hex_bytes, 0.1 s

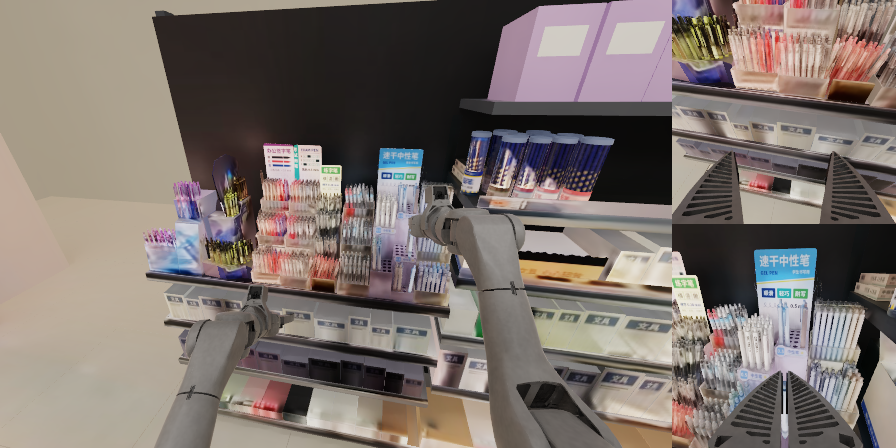R 240 357 756, -1 38 93, 100 0 1, 4. L -204 634 640, 0 64 77, 100 0 0, 119. Base. Camera 678, 0 44 90, 100 1 0

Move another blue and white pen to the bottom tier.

6FB7FF858800800800FF9800800800800800800025800800800
